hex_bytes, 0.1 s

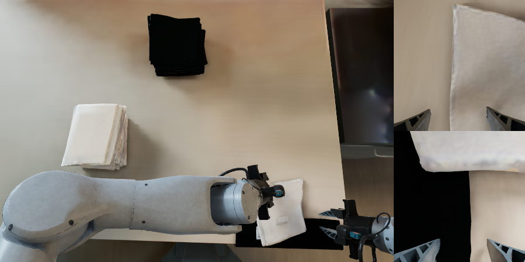R 354 679 -136, -38 93 1, 2 0 100, 33. L 195 669 -37, 57 82 11, 18 0 -98, 39. Camera 693, -3 98 20, 100 3 0

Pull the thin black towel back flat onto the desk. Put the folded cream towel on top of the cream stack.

8007F7802800800800FFF8017EF801800800800FFF
